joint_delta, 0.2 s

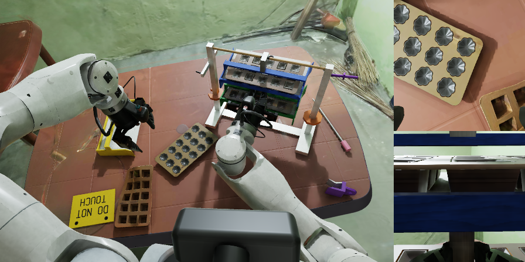R joints 114 87 -136 -87 19 12 -67, 573 -61 202, 94 -33 -1, -33 -94 0, 14. L joints -47 -43 67 -90 -45 -5 -64, 416 281 184, -6 -22 -97, -96 28 0, 82. Camera -4 -11 851, 54 17 -82, 9 -99 -14

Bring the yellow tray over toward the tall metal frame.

R504501504505503497503486 L500500500500500500500501
